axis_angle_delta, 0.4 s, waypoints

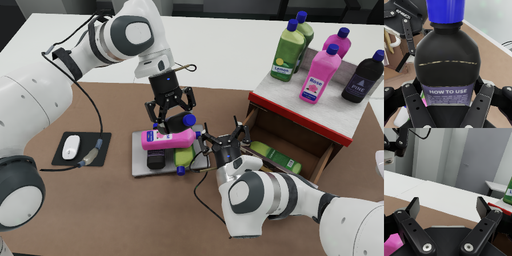R 511 -45 284, 98 21 5, 19 -96 20, 88. L 456 76 311, -51 -31 -80, -60 79 7, 74. Camera -4 -7 924, 60 6 -80, 8 -100 -1

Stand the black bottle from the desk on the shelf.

right position: -5.4 4.1 -1.0; rotation: -0.40 0.05 0.91 7.6
left position: 1.4 -2.3 2.8; rotation: -0.83 0.14 -0.55 18.7; gripper: 5.2
